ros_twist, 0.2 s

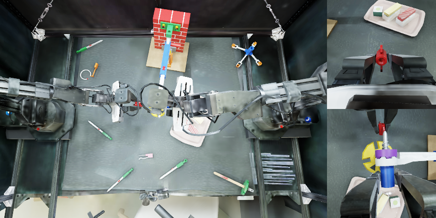R -6 -28 269, 22 48 -85, 97 -12 19, 18. L 37 80 112, 4 -79 -62, -100 -4 -2, 17. Camera -165 -10 877, 23 -1 -97, -1 -100 1

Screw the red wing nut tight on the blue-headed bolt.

right_twist: {linear: {x: 0.000, y: 0.000, z: 0.000}, angular: {x: 0.00, y: 0.00, z: 0.00}}
right_gripper: {position: 0.000}
left_twist: {linear: {x: 0.054, y: -0.006, z: 0.061}, angular: {x: -0.30, y: -0.53, z: -0.28}}
left_gripper: {position: 0.000}
